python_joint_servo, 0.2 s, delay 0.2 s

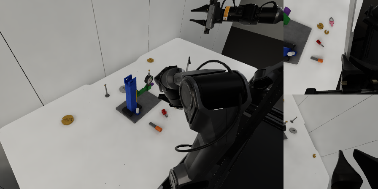R joints 14 60 -48 -52 -1 -13, 358 -222 406, 96 25 -15, 24 -38 89, 32. L joints -36 88 -47 -35 45 54, 186 62 159, -5 -45 -89, -91 -35 23, 8. Camera -30 517 686, 50 -52 -69, -72 -69 0
right.servo_j([0.241, 1.042, -0.840, -0.902, -0.026, -0.235])
right.gripper.move(0.032)
left.servo_j([-0.622, 1.538, -0.817, -0.607, 0.793, 0.949])
left.gripper.move(0.008)

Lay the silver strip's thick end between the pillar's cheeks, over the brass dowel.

right.servo_j([0.257, 1.090, -0.768, -1.129, -0.276, -0.271])
left.servo_j([-0.632, 1.527, -0.824, -0.615, 0.804, 0.950])
left.gripper.move(0.000)
